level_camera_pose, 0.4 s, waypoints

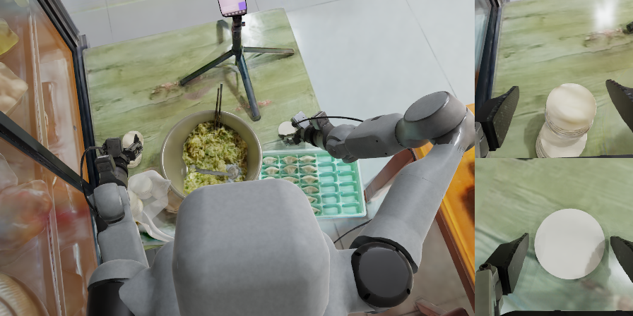R 162 1289 570, -40 79 46, 76 0 65, 76. L -368 1168 490, -11 57 81, 99 0 14, 77. Camera 1300, -1 94 34, 100 1 0
R540822392460579546576500565076 L408792373489557581599500514077

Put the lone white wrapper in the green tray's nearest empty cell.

R541824392460580546576500565077
